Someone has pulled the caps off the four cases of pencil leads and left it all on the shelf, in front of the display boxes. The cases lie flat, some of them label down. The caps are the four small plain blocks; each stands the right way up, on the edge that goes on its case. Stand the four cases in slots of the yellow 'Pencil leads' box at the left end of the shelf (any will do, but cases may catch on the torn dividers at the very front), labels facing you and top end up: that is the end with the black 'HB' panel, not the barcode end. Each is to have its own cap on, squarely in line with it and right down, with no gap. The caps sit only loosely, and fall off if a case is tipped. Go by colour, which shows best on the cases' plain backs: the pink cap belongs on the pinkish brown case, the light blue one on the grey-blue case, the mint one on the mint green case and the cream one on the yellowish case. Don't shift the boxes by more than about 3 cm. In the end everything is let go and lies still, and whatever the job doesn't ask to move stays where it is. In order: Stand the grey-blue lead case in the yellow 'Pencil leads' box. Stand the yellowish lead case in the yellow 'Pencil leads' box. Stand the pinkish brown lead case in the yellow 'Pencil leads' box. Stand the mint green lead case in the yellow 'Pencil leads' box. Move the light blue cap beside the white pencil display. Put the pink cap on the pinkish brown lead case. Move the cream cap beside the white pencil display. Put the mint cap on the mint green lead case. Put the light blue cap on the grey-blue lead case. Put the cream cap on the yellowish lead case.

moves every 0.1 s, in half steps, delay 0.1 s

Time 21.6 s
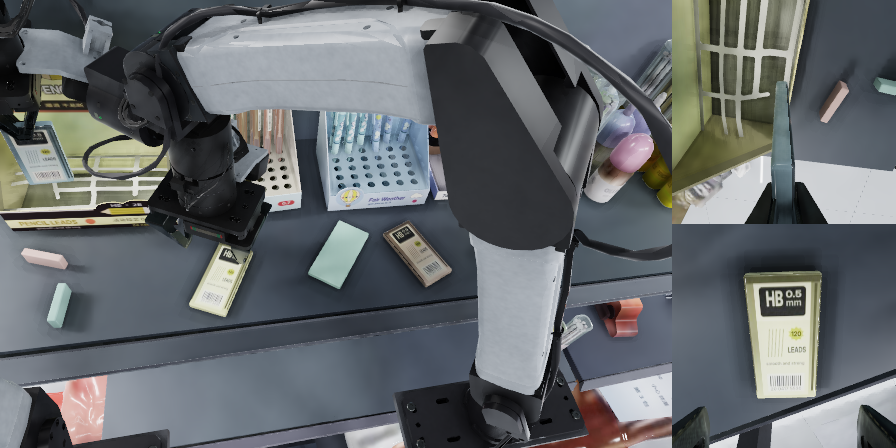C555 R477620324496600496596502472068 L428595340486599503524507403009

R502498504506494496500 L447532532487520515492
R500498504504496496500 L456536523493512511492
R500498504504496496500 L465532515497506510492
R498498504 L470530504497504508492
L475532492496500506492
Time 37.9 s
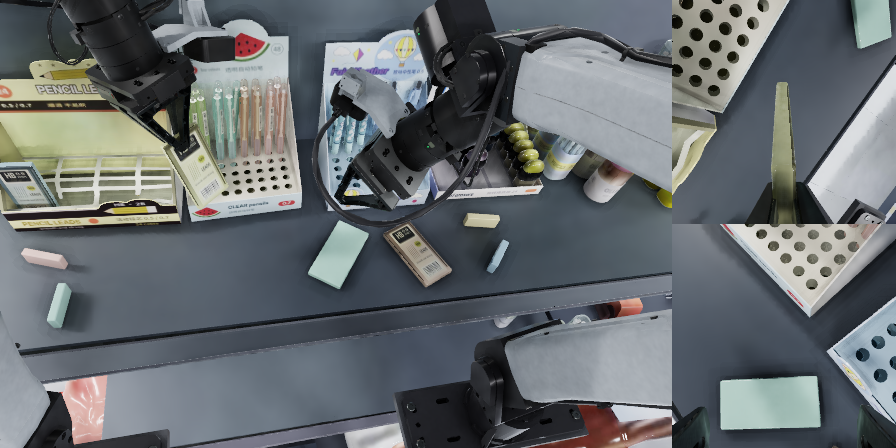C555 R519609341450585517550512586068 L466598342526596487567472431009

R611550467457552440500 L359470483523600564492
R601542468464548445500 L373476480513588559492
R593536469468544447500 L385486481508578555492
R574528474475536456500 L402500500505556543492
R562522477479530464500 L416508521508538531492
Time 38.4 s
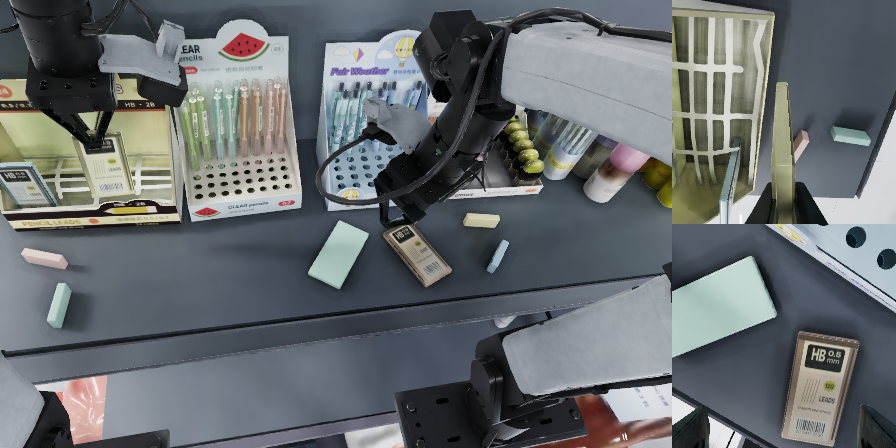C555 R535618339484598506575508565068 L445596339491599493525496403009

R546516478484522475500 L431518537508522521492
R536510479485516481500 L443530540509512515492
R526504480489510487500 L457538531507506513492
R518502481491506491500 L464544521505502510492
R513500483493504493500 L471540512503500508492
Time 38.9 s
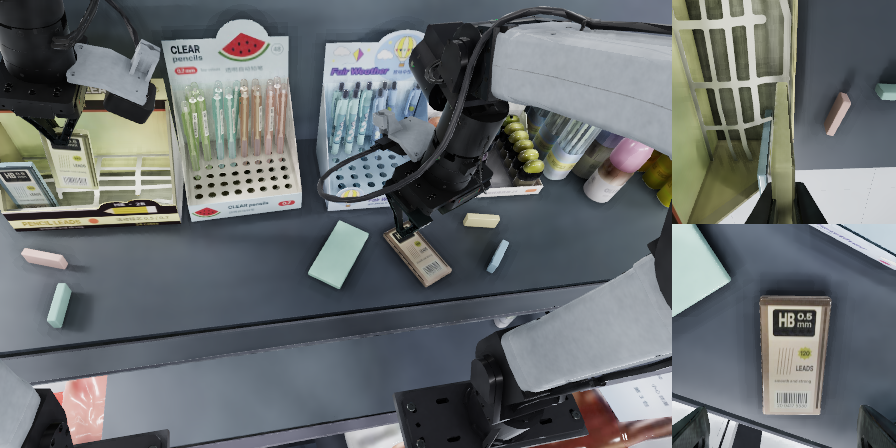C555 R541621338496600502582503557068 L436600343483598498513500401009

R511500483492504495500 L471534508503498508492
R511500483492502495500 L475520506505498508492
R511500483492502495500 L481512507503498508492
R509498485492502495500 L483504507505498508492
R507498489494502498500 L484500505503498508492
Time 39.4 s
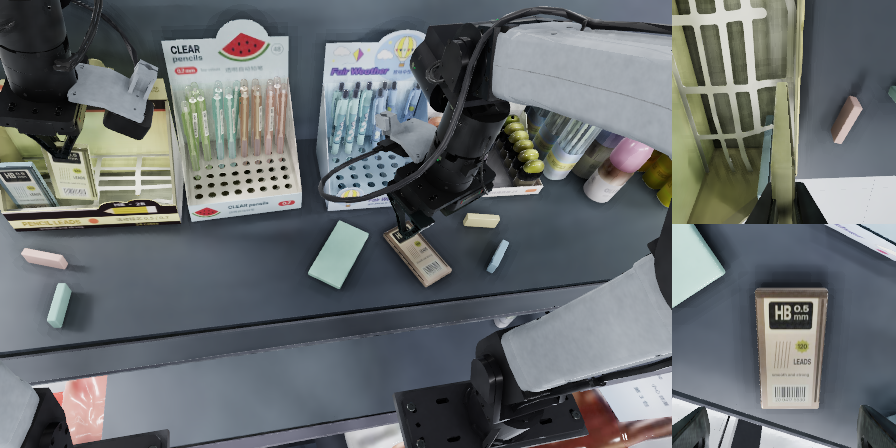C555 R542621337497600500583502555068 L434605343482598498512500401009

R503498492 L486500503503498508492
L486500501502498506492
L488500501502498506492
L490498499
L494500500
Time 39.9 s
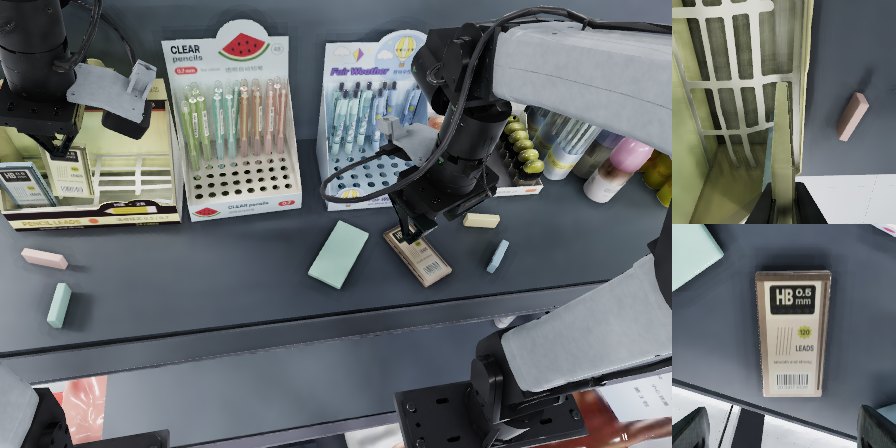C555 R542621335498600497584503555068 L433606344480598499513501401009

hold
hold
hold
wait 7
R504518504502500500500 L496498500
R505534508506500500500 L494500502
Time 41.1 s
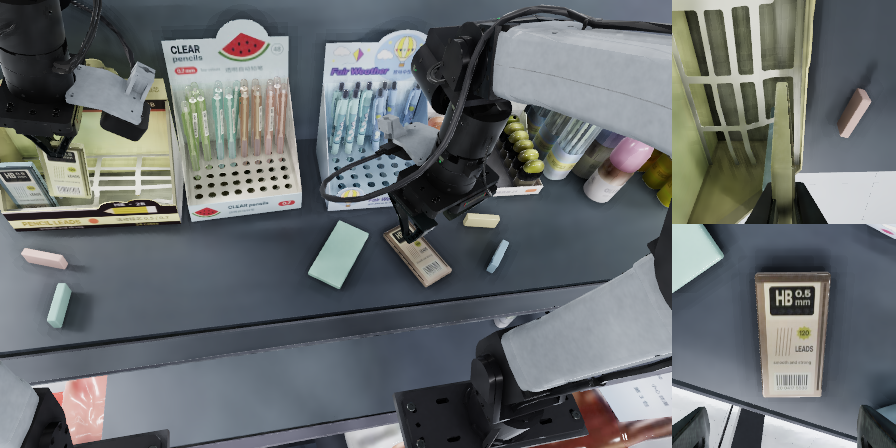C555 R542621336498600498584503555068 L432606344479598499513502401009

R510556505 L494504502498500498492
R514574495500502500500 L496508504
R512574495 L500514504494500498492
R506566498 L502520504492500499492
R502556500500496500500 L508520505492502499492
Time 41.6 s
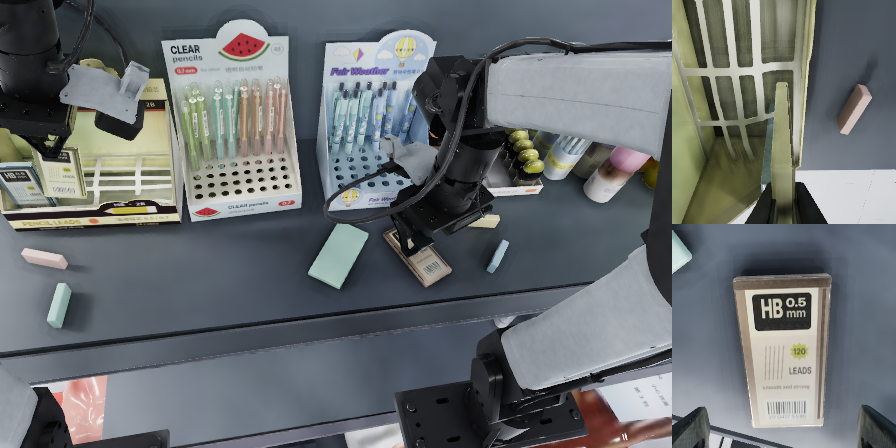C555 R544630335498600498585502553068 L431606343479598498514501401009

R502550500 L510520505494502500492
R502542496 L514516505494504500492
R503534492 L516514505494504500492
R503524492 L516514505
R505518492 L514514505
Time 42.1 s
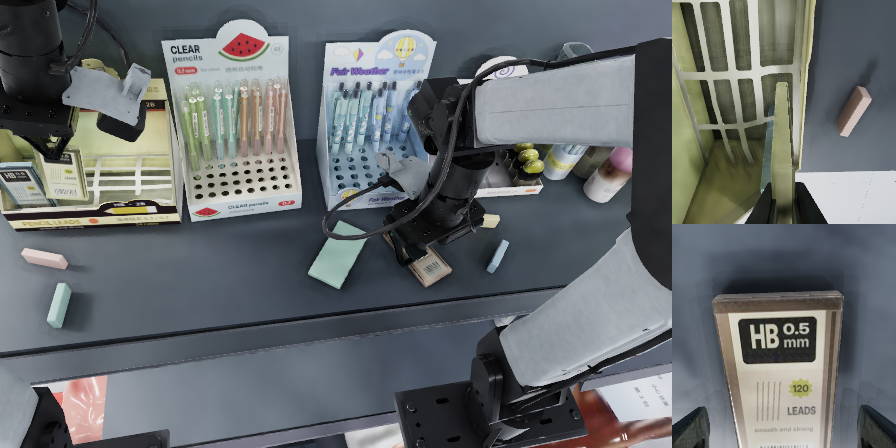C555 R544637336498600499585502553068 L431607344479598498514501401009

R505516488 L510514505
R505516486494496500500 L508514505
R505516484494498498500 L508514505
R505514484494498498500 L506510504
R505512486 L506502502
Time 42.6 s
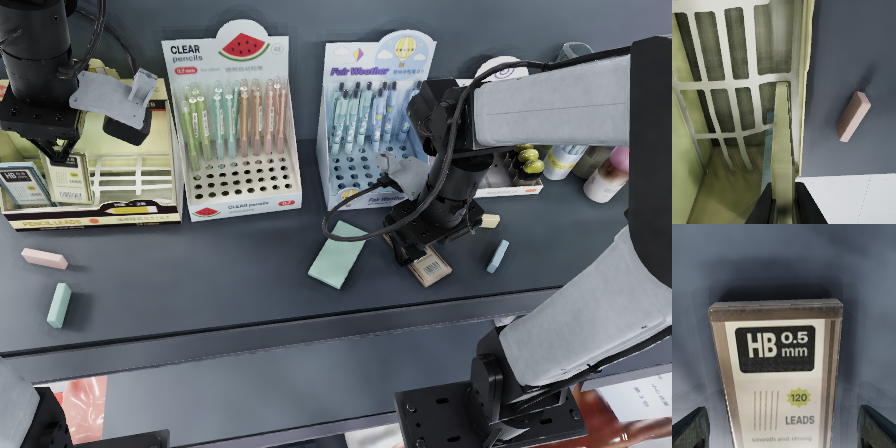C555 R544638336498600499585502553068 L432608344479598496513498401009

R503506492 L504496502
R502504498 L504496502
hold
hold
hold
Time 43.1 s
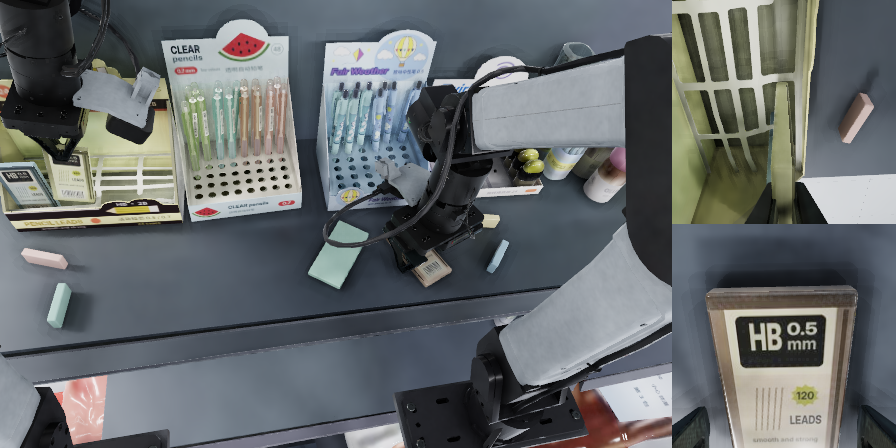C555 R544639335498600498584502554068 L433608344479598496513499401009

hold
L510500499500498496492
L518500501501496492492
L518500501500496494492
L514500503500498494492
L508504505
L503508508504500494492
L505514508505502492492
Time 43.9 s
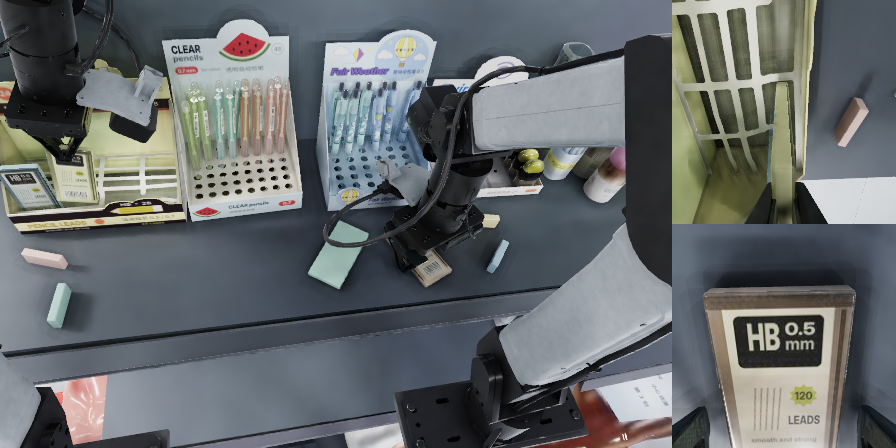C555 R544639335499600498584502554068 L434608344480598495514498401009

L507520509505504490492
L504526506505506482492
L496528504506506478492
L486526501506504472492
L480520500508504473492
L478518498510502475492
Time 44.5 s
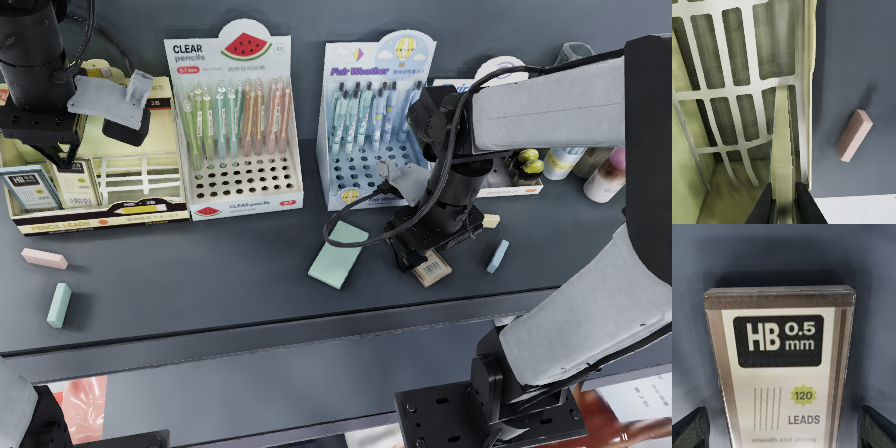C555 R544639335499600498584502554068 L432612344489599495514497401009

L476518496510502479492
L482516495507502487492
L488514497507502491492
L494510498506502496492
L496510496
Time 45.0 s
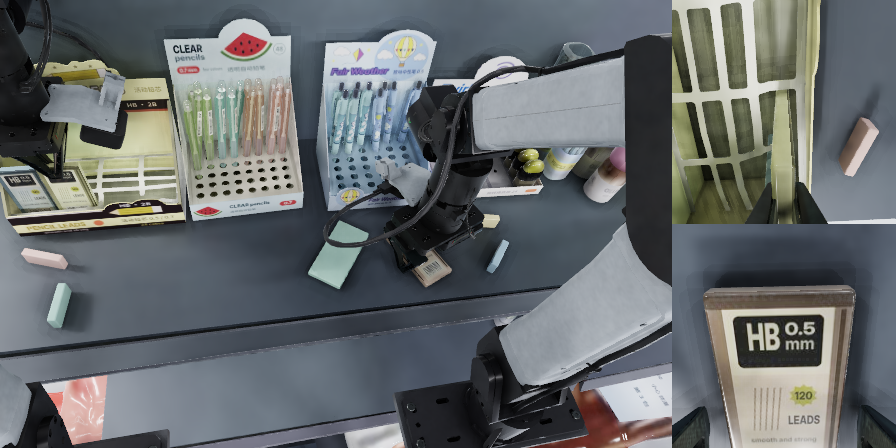C555 R544639335499600498584502554068 L429615343500600497516497401009

L496506498
L496502500
L496498500506502498492
L496498500
L496498498
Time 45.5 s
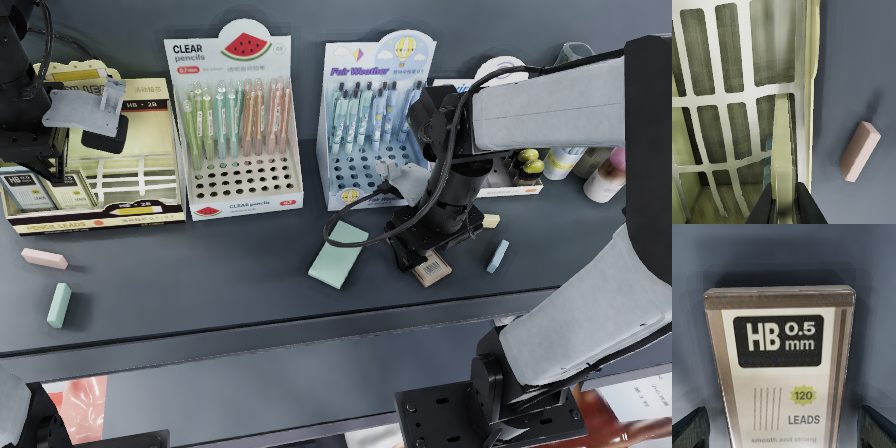C555 R544639335499600498584502554068 L429617343500600497515497401009

L496496500
L496494500
L498494502
L498496500
hold
